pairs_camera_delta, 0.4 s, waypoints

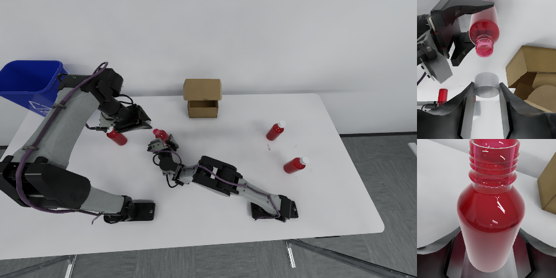R -223 -7 754, -28 -90 34, 94 -33 -9, 56. L -250 -62 599, 16 34 93, -25 -90 37, 31. Camera 728, 3 -44 -90

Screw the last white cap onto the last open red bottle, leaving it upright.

R: position x=-1 y=-14 z=-26 rotation rx=+1.5 ry=-1.1 rz=+0.6 grip=-5 | L: position x=+5 y=+0 z=+0 rotation rx=-0.3 ry=-0.1 rz=+0.4 grip=-4
